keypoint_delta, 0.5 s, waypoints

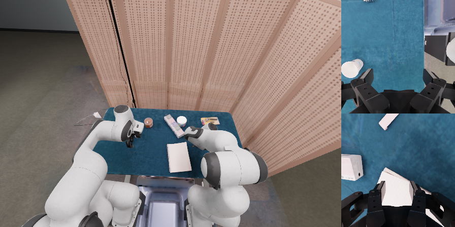R 212 1031 503, -23 96 13, 53 24 -82, 41. L -227 835 420, 1 100 -2, -12 -2 -99, 85. Camera 1141, 2 78 62, 100 -3 0

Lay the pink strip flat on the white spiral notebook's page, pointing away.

R539506581576519506512498456
